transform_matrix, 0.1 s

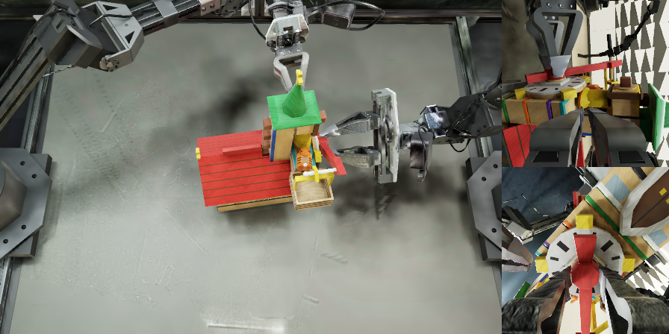R 69 -108 128, -16 99 0, -71 -11 -70, 26. L 115 -57 185, -94 -23 -26, -28 4 96, 2. Camera -267 12 839, 38 0 -92, 1 -100 0
right matrix: 0.690 -0.706 -0.160 0.069 0.112 -0.114 0.987 -0.108 -0.715 -0.699 0.001 0.128; gripper: 0.026
left matrix: 0.213 -0.278 -0.937 0.115 -0.971 0.042 -0.233 -0.057 0.104 0.960 -0.261 0.185; gripper: 0.002

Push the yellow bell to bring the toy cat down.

right gripper: 0.000
left matrix: 0.213 -0.279 -0.937 0.109 -0.972 0.042 -0.233 -0.058 0.105 0.959 -0.262 0.184
